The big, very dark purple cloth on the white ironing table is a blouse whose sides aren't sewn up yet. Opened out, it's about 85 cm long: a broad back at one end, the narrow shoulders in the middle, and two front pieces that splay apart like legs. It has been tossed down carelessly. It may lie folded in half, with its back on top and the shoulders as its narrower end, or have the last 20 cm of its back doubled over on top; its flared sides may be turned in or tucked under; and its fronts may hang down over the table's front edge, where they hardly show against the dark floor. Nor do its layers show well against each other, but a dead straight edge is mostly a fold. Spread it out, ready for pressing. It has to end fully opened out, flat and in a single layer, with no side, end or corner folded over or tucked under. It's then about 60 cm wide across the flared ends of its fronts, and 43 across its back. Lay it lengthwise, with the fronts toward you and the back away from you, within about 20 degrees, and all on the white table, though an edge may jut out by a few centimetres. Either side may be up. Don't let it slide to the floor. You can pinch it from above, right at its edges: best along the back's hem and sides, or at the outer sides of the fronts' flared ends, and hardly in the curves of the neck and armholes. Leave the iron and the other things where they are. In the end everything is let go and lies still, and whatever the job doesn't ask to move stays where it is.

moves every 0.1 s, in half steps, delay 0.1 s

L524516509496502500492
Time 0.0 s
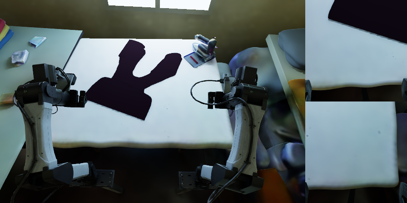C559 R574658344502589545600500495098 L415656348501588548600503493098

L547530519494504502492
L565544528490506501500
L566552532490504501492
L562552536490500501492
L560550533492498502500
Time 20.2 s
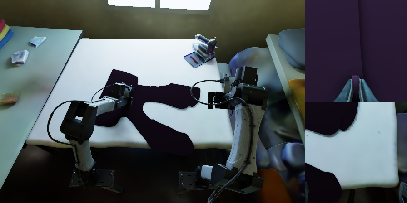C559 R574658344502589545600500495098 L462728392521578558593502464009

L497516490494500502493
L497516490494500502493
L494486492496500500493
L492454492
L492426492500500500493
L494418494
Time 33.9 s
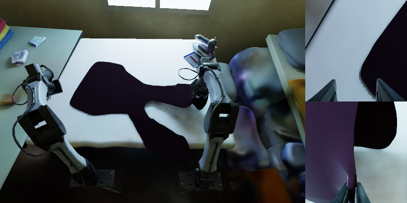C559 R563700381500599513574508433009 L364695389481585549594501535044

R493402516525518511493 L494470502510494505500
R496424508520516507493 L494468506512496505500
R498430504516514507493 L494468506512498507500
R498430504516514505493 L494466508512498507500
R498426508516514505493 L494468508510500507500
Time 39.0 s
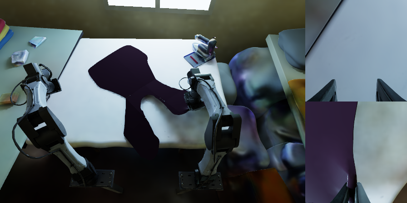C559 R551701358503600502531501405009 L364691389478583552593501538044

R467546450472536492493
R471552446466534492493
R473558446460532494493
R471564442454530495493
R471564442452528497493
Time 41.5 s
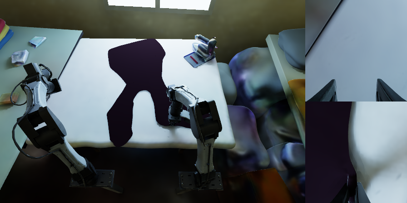C559 R528727347491595471491471405009 L364691389478583551593501538044

R506510472484502495493
R505508478488500497493
R505504484492500498493
R503502490
R502502494
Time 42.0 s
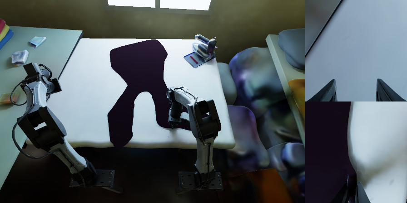C559 R529728344493594466489466407009 L364691389478583551593501538044

R502502496
hold
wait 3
R508500500496504500493
R516500501494508502493
R520498503492510502493
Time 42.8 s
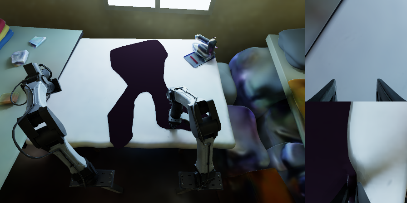C559 R529728343492593465489464407009 L364691389478583551593501538044

R524498505492512502493
R521498511496512502493
R519498515498512502493
R521498519500512502493
R519498521500512500493
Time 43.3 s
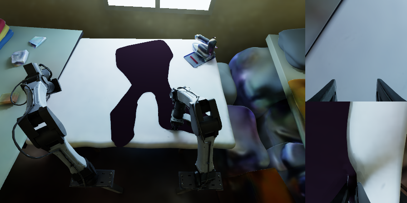C559 R532728341489590458484457411009 L364691389478583551593501538044

R515498521502510500493
R511498523506506500493
R507498522508504498493
R507498522508504498493
R507498522508504498493
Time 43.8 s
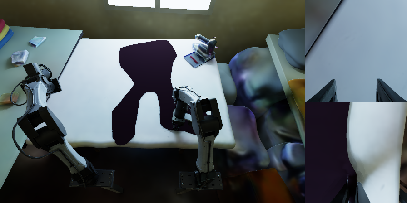C559 R533728341487589456482455413009 L364691389478583551593501538044

R507498522508504498493
R507498522508504498493
R505498520506502498493
R501500514
R500500508
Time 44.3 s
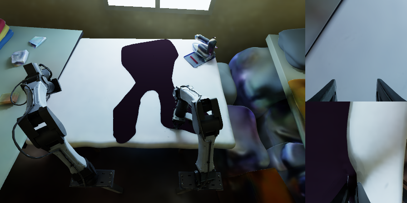C559 R534728343487590458480456412009 L364691389478583551593501538044

hold
hold
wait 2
R498500500502500500517
R498500500502500500517
R498500500500500500514
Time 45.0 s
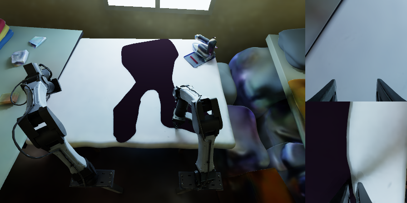C559 R534728343487590458479456412017 L364691389478583551593501538044

R502504508
R502504508
R500504508
R500478508506498500508
R500454508506498500508
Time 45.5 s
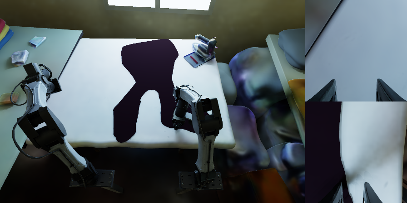C559 R534727343487589457479455413026 L364691389478583551593501538044

R508420504516486501508
R514390493524474499500
R526370469526464499506
R533366454524458497500
R540378438520454497506
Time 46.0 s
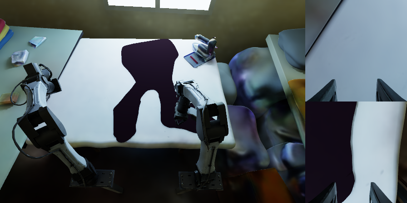C559 R536714346491596473487472405038 L364691389478583551593501538044

R544392430518452495500
R550400425516452495500
R554404425516452493500
R556406425518452493500
R558410425518452493500
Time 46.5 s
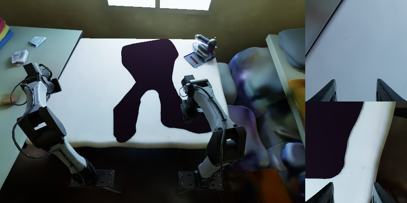C559 R544692339498600494513495401043 L364691389478583551593501538044

R544442438508464494500
R525472455498474496500
R510496471490484497500
R503502480490490499500
R503502482492494500500
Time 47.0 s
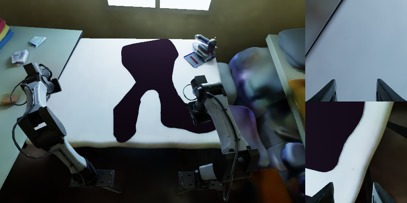C559 R550683334501600503528503404043 L364691389478583551593501538044

R503500482492494500500
R503500484494496500500
R503500488
R500500492
hold
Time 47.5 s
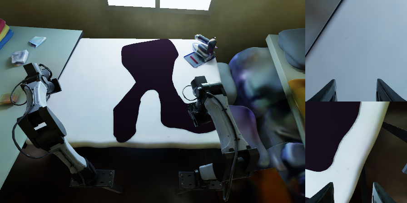C559 R550683332501600500531500405043 L364691389478583551593501538044

hold
hold
hold
hold
hold
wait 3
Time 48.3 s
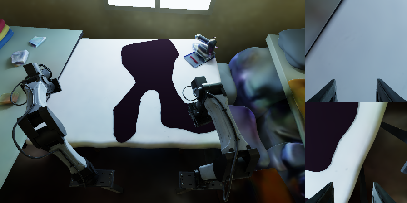C559 R551683331501600499531499405043 L364691389478583551593501538044

hold
hold
hold
hold
hold
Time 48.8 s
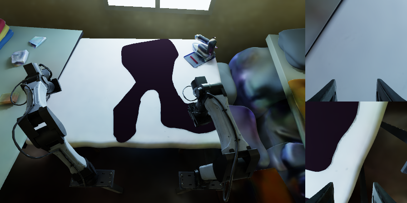C559 R551683331501600500531499405043 L364691389478583551593501538044

done
